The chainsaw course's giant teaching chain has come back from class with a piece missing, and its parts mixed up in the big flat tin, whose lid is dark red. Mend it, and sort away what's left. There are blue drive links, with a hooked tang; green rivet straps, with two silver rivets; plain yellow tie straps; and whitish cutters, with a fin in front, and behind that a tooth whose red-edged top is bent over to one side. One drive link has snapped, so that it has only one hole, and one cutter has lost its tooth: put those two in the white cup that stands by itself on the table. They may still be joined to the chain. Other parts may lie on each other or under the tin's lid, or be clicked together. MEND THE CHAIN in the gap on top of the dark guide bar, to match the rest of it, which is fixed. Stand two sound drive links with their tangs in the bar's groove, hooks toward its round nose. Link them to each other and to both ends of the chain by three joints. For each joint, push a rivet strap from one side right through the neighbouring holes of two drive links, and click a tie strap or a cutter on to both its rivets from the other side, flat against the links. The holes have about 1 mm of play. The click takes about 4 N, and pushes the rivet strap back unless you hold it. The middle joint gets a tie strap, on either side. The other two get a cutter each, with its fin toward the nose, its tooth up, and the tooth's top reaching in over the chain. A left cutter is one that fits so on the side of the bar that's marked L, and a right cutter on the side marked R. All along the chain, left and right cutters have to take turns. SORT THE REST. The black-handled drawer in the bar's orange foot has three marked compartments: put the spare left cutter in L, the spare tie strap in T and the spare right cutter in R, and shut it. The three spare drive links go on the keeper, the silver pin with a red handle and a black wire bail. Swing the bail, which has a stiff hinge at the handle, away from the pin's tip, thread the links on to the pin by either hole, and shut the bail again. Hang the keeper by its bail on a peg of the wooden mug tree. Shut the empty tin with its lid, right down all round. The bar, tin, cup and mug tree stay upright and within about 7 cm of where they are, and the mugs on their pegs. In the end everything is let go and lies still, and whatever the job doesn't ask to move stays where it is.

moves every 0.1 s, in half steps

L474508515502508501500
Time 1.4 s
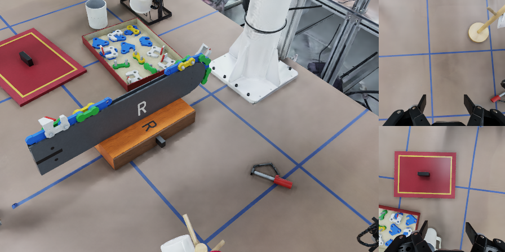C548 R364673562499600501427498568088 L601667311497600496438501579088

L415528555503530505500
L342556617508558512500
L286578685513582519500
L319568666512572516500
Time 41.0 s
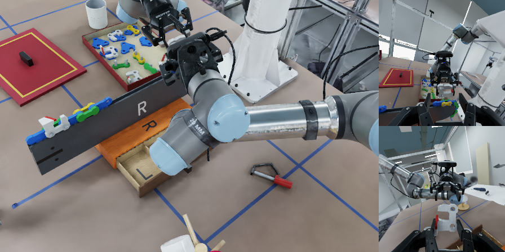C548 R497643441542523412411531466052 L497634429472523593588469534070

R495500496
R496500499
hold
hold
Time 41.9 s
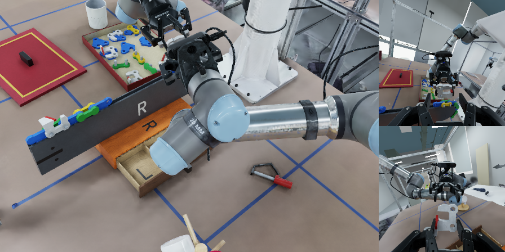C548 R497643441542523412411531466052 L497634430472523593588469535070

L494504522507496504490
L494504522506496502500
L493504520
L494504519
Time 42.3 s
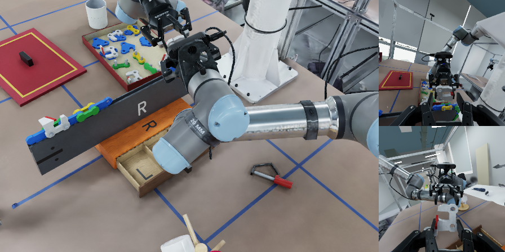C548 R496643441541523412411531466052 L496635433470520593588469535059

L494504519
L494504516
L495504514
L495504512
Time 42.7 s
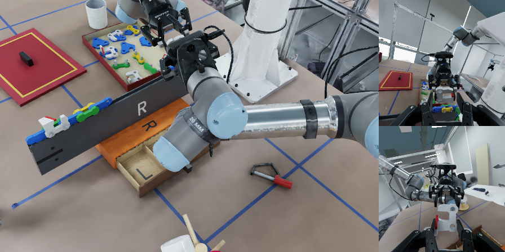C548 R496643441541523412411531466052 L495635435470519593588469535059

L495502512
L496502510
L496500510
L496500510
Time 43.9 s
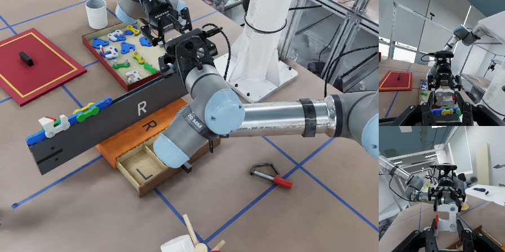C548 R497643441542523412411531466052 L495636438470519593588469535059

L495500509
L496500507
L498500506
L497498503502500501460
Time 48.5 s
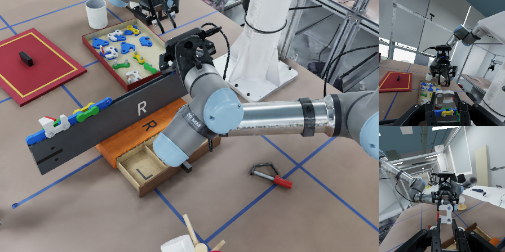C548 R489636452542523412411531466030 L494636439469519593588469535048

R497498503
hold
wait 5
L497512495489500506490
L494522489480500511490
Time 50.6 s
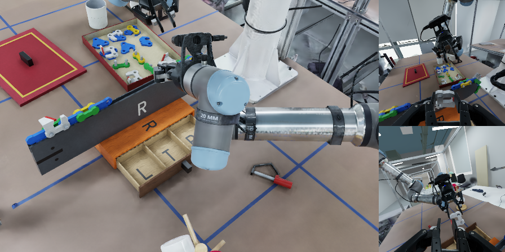C548 R489635453542523412411531466030 L490650431462548579592510538048

L490546478460508518490
L490546478460510518490
L490546478460510516490
L490546478460510516490
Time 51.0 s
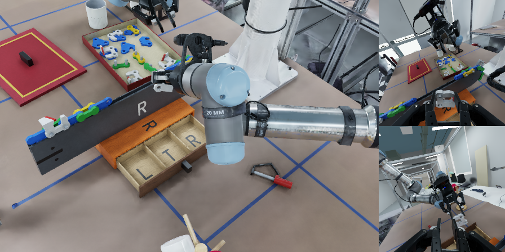C548 R489635452542523412411531466030 L488656428460559570592525531048

L491546479460512516490
L491546479460512516490
L491546479458514514490
L491546479460514513490
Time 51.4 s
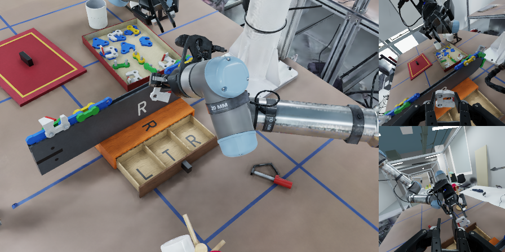C548 R489635452542523412411531466030 L487660425459566562591535523048

L490546478458514511490
L490546478458514511490
L490546478460516510490
L491546479460516510490
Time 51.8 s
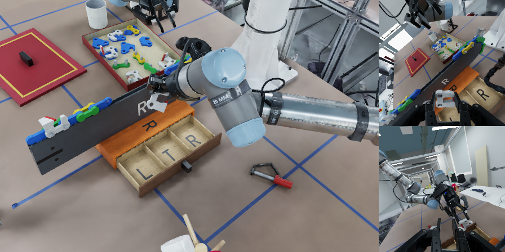C548 R489635452542523412411531466030 L485666422458574552590543511048

L491546479460516510490
L491546479459518507490
L491546479459518507490
L491544479459518507490
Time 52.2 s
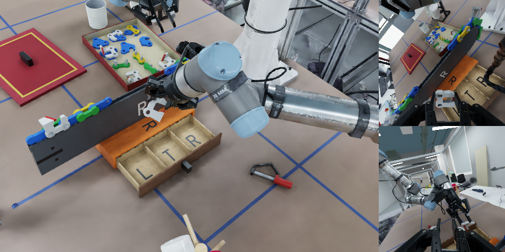C548 R489635452542523412411531466030 L484671419458581542588547497048

L491544479459518504490
L490544478459520504490
L490544478459520504490
L489544480459520501490
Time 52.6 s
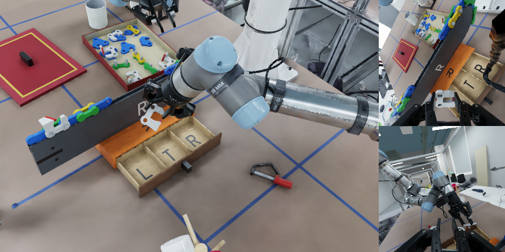C548 R489635452542523412411531466030 L482677416459587529586547481048

L489542480459520501490
L490542481460520500490
L490542481460520500490
L490542481459522499490
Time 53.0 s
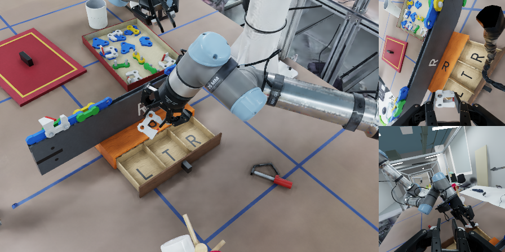C548 R489635452542523412411531466030 L481681413461590519584544468048

L490542481460522497490
L490542481460522497490
L490542481461522496490
L489544480461522496490
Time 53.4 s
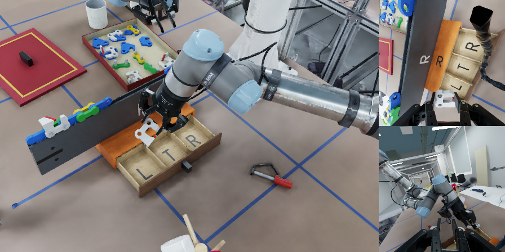C548 R489635452542523412411531466030 L480687410463593505580535452048

L489544480461522493490
L489544480460522491490
L489544480461522490490
L490544481461522490490
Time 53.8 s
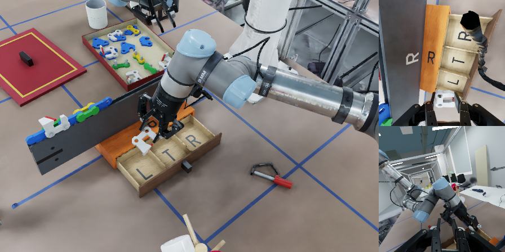C548 R489635452542523412411531466030 L478692407465593493576524440048

L491544479462522488490
L490542481462522488490
L492544482467518490490
L492546485471516491490
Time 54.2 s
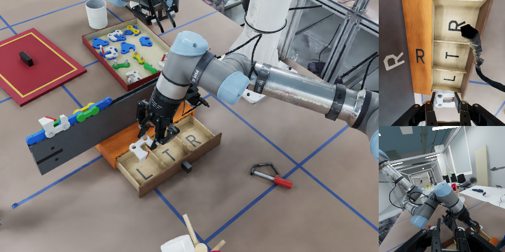C548 R489635452542523412411531466030 L477697404468593481571511431048

L494548489475514492490
L495550490480512493490
L495542493484510494490
L497542497488508495490
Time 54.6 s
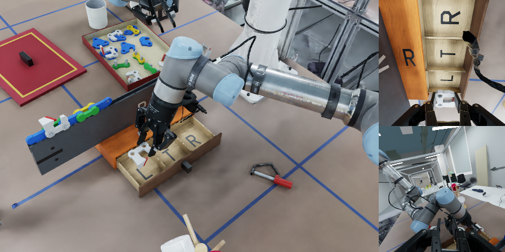C548 R489635452542523412411531466030 L476702402470592474568502427048

L497542500493504499490
L497540503
L499542504
L499544504
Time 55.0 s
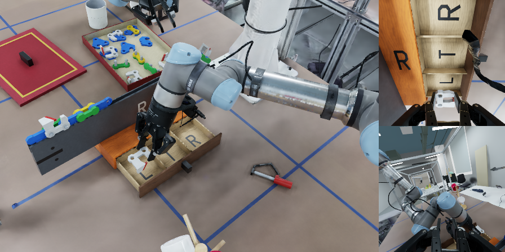C548 R489635452542523412411531466030 L476707401470591473567500426048

L500542506
L500538506
L500536506
L500532506
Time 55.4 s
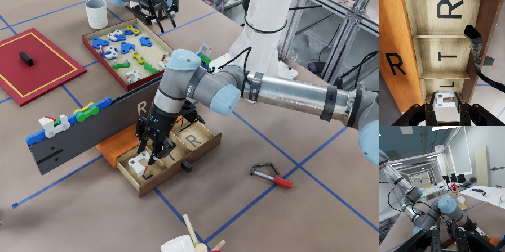C548 R489635452542523412411531466030 L476712401470591472567500426048

L500528506
L500526506
L500522506
L499520504
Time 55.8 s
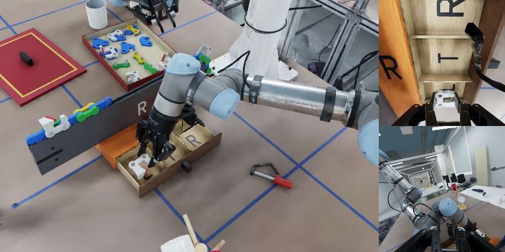C548 R489635453542523412411531466030 L476715401470591472567500426048

L499518504
L499514504
L500512506
L500510506
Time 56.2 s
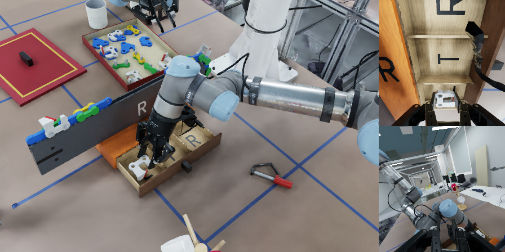C548 R489635453542523412411531466030 L476716401469591472567500426048

L500508506
L500506506
L500504506
L500504506501502498514
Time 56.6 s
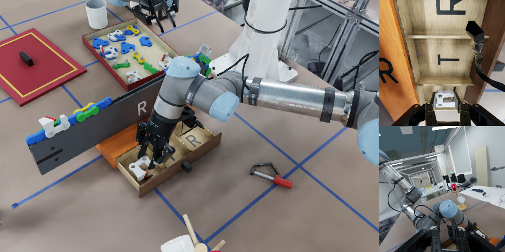C548 R489635453542523412411531466030 L476717402470591472567500426048

L499502504501502498508
L499502504501502498508
L500502503500500500508
L500500500500500500507
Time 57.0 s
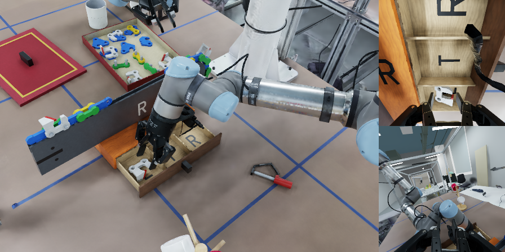C548 R489635453542523412411531466030 L476717402470591473567500425056

hold
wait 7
L500476500
L500450500
L500426500
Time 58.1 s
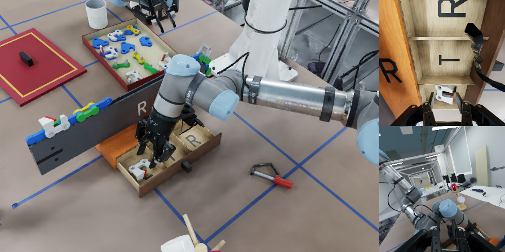C548 R489635453542523412411531466030 L476715402470591473567500426056

L500410497
L501402498
L501400498
L501422498
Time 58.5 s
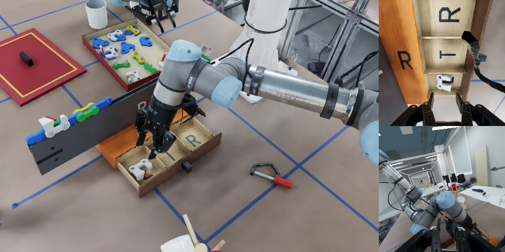C548 R489635453542523412411531466030 L476704402470591473567500426056

L501446498
L500470497
L500484497
L500492497
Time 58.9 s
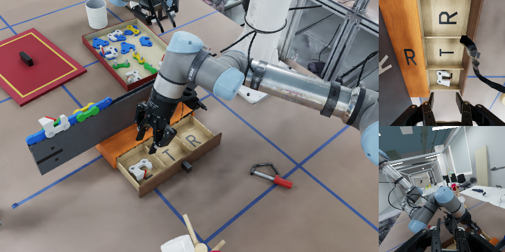C548 R489635453542523412411531466030 L476699402470591473567500426056

hold
hold
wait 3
R494506500502500504500
R483528504506502511500
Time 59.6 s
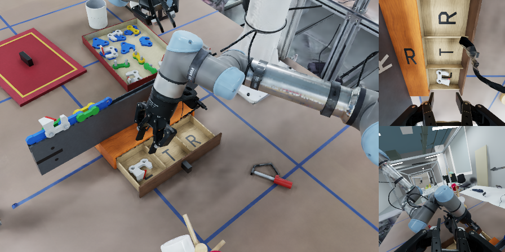C548 R489636453542523412411531466030 L476698402470591473567500426056

R464564511514502523500
R438602523527502536500
R411644542539502550500
R383680565550500562500
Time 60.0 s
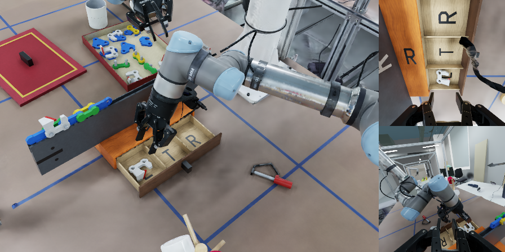C548 R482647455537537415407522470030 L476698402470591473567500426056

R356706595560498568500
R382664583549496553500
R367674610556494554500
R354678640563490555500
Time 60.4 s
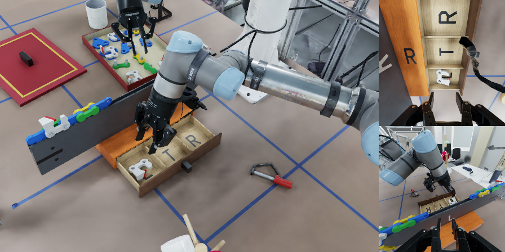C548 R469667464526560425404506471030 L476698402470591473567500426056

R382640617553492543500
R366650651561488545500
R358650681568486544500
R384616651556488533500
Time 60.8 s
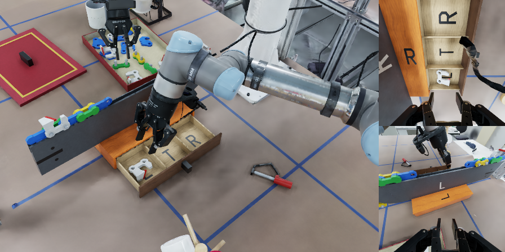C548 R453686480514581443406494467030 L476698402470591473567500426056

R376616681563488531500
R378608701567486527500
R405582664552490519500
R405576679555490516500
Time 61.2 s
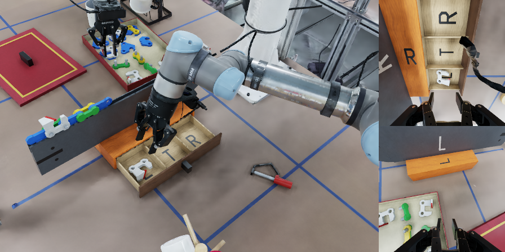C548 R437701504505595470409492460030 L476698402470591473567500426056

R412564683555490513500
R418556686553490509500
R429544669549492508500
R448530633537494503500
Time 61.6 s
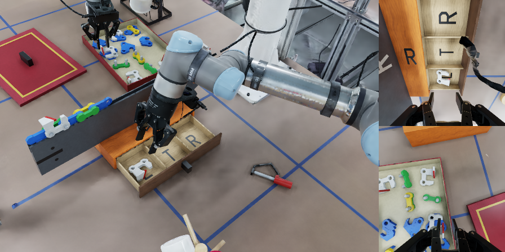C548 R427708526501600492411497455030 L476698402470591473567500426056

R466518587526496501500
R481508552516498500500
R489504528507498501500
R494500513
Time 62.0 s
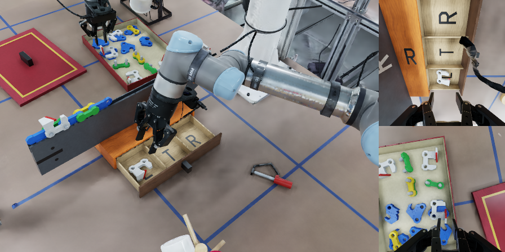C548 R424710534500600500412500453030 L476698402470591473567500426056

R498500506
hold
hold
hold
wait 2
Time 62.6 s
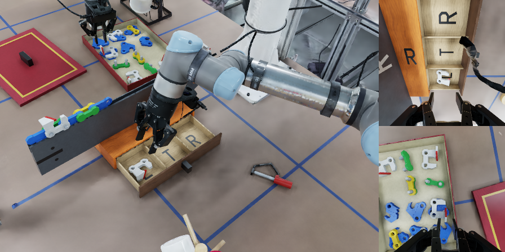C548 R424710534500600500412500453030 L476698402470591473567500426056

R510504504500502500532
R522508508501502498532
R522508508501502498532
R529512509500502500532
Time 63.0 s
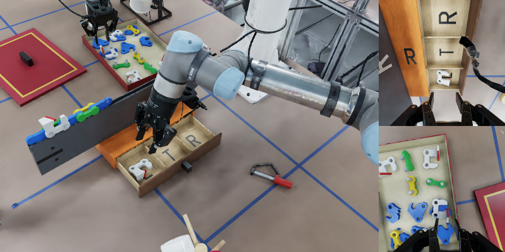C548 R425711535500600500411500454048 L476698402470591473567500426056

R532516512500502500522
R526516510500500500507
R520524507
R513532503
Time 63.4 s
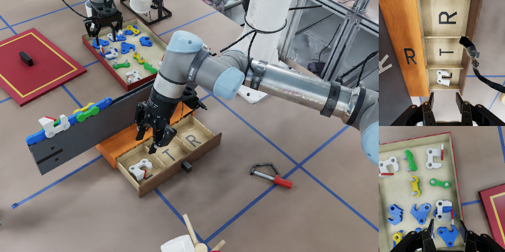C548 R428713536500600500411500454062 L476698402470591473567500426056

R509536502
R503538503
R503536500
R501532498
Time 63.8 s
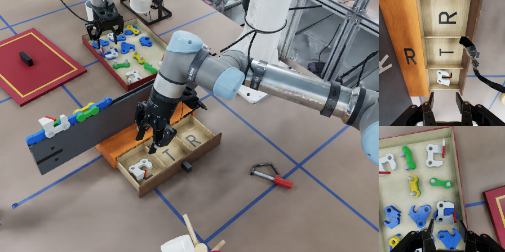C548 R429717537500600500411500454062 L476698402470591473567500426056

R501530498
R501526498
R501524498
R501520498
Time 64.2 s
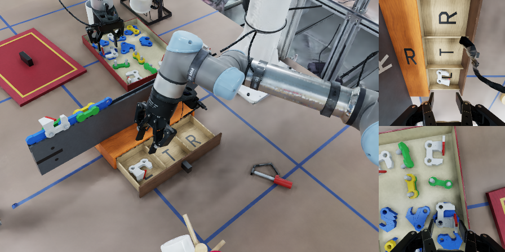C548 R429720537500600500411500454062 L476698402470591473567500426056

R501518498
R500514500
R500512500
R500510500
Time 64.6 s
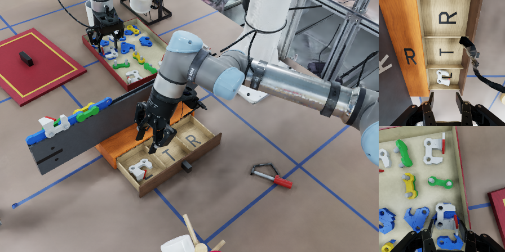C548 R429721537500600500411500454062 L476698402470591473567500426056

R501508498
R503506500
R503504500
R501504498498500499460
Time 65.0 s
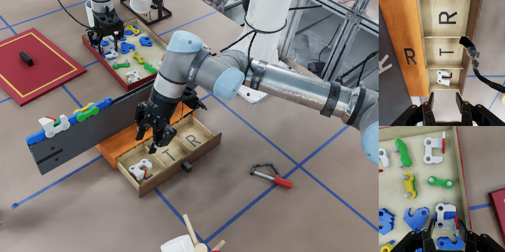C548 R429722537500600500411500454062 L476698402470591473567500426056

R501504498498500499460
R500502500498500499460
hold
R502500501500500500460
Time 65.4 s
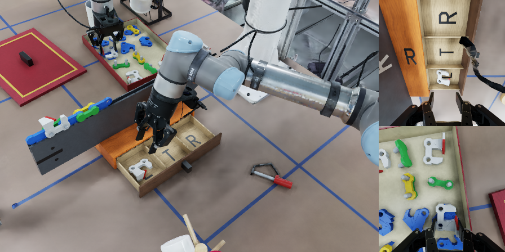C548 R429722536500600500411500454052 L476698402470591473567500426056

R500500503500502500460
R500500503502502501460
hold
hold
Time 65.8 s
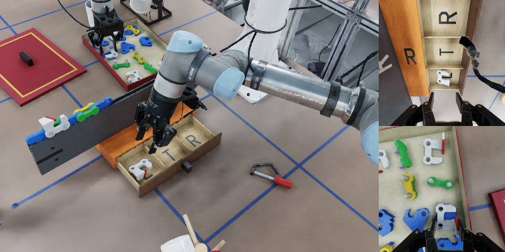C548 R429722536500600500411500454052 L476698402470591473567500426056

hold
hold
R499486502
R499470502
R499456502
